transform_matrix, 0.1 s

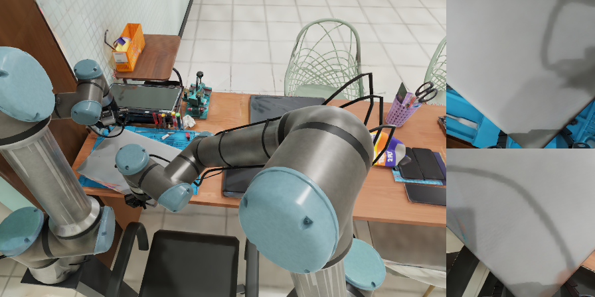R 188 153 52, 13 6 -99, 45 -89 1, 54. L 487 374 64, 13 6 -99, -44 90 0, 48. Camera -219 -116 887, 61 6 -79, 9 -100 0
right matrix: 0.883 0.450 0.134 0.188 0.446 -0.893 0.061 0.153 0.147 0.006 -0.989 0.052; gripper: 0.054
left matrix: -0.887 -0.445 0.125 0.487 -0.441 0.896 0.059 0.374 -0.138 -0.002 -0.990 0.064; gripper: 0.048

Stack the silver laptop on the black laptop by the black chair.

right matrix: 0.882 0.448 0.144 0.192 0.442 -0.894 0.074 0.156 0.162 -0.001 -0.987 0.060; gripper: 0.036
left matrix: -0.888 -0.443 0.121 0.485 -0.440 0.897 0.055 0.372 -0.133 -0.005 -0.991 0.067; gripper: 0.036
